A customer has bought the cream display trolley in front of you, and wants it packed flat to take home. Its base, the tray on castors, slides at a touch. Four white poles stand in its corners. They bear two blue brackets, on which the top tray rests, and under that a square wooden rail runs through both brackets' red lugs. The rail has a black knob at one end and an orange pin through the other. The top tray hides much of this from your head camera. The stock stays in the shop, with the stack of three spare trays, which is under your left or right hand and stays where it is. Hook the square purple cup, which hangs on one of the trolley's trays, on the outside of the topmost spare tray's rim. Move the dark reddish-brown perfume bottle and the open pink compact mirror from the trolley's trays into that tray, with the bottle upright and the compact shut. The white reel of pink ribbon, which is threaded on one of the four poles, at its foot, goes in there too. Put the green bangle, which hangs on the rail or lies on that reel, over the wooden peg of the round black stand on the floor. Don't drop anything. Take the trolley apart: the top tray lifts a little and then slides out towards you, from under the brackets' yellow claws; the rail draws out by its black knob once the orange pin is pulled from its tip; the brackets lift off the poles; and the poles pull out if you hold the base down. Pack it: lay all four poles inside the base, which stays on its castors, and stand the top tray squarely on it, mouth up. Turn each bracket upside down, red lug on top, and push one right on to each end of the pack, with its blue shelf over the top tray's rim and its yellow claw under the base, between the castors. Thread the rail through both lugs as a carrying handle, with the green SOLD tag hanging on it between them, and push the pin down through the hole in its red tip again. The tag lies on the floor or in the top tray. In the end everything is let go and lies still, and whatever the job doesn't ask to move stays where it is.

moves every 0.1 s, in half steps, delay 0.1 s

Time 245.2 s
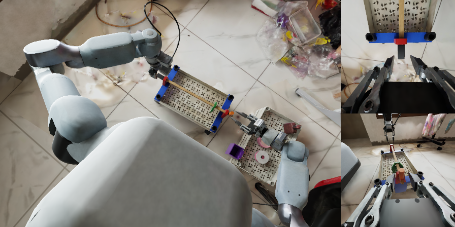C581 R576742286430539560565499576039e591674169 L479749341507600495450499413044e392653315

R534462470 L461448523494500485500
R536462468e525454475 L458446529493500487500
R527472475e522458481 L474468519497498494500
R516486482 L489492511
R505488491 L498504498
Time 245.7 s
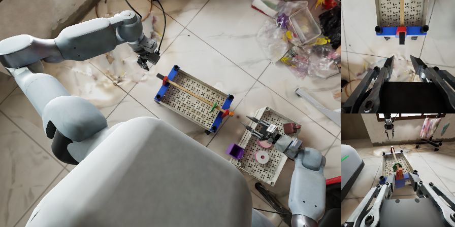C581 R584734280430539560565499576039e596665164 L471738347516598491450500413044e382643311

R507490491
R507490491
R509490491e513476492 Le499488506
R509490491e515474494 Le499488506
R505496493 L497498506
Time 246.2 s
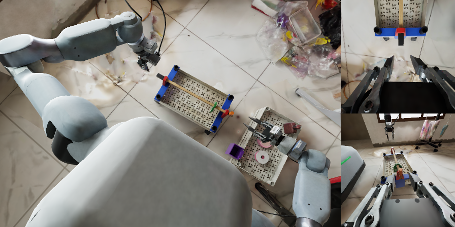C581 R586731278430539560565499576039e598662163 L472738346517598490450499413044e382642312

L500498504
hold
hold
L498498504
L498498504
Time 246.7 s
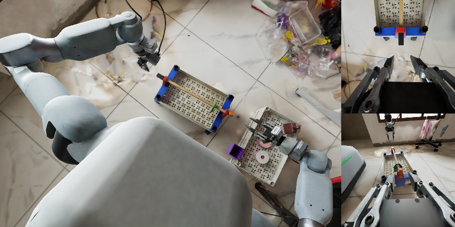C581 R586731277430539560565499576039e599661163 L472738346517598490450500413044e382641312

hold
hold
hold
hold
hold
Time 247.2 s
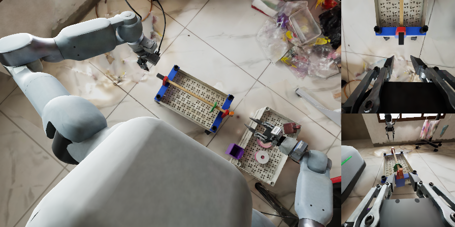C581 R586730277430539560565499576039e599661163 L471738346516598490451500413044e382641312

hold
hold
hold
hold
hold
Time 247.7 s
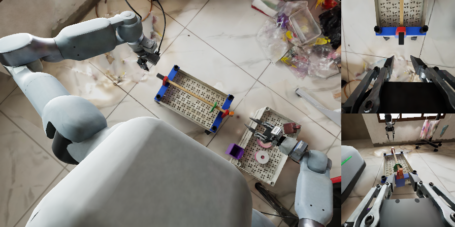C581 R586730277430539560565499576039e599661163 L471738346516598490451500413044e382641312

done
